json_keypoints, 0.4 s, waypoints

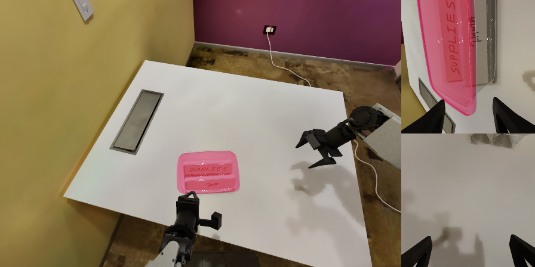R 461 -301 201, -14 48 -87, 96 29 0, 79. L 325 94 137, 73 -15 -67, -68 2 -74, 49. Base. Head 0 58. Camera 161 58 838, 53 1 -85, 0 -100 -1
{"right": {"points": [478.3, -358.6, 305.4, 414.0, -315.2, 201.3, 509.0, -287.0, 201.6]}, "left": {"points": [237.3, 111.8, 217.3, 301.1, 94.6, 111.3, 347.9, 93.1, 162.5]}, "base": [0.0, 0.0, 0.000], "head": [0.000, 1.015]}

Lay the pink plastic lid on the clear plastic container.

{"right": {"points": [477.8, -358.7, 304.8, 413.2, -315.4, 200.7, 508.7, -287.1, 200.9]}, "left": {"points": [272.6, 150.2, 247.8, 309.1, 121.0, 133.2, 359.8, 136.8, 161.0]}, "base": [0.0, 0.1, 0.000]}
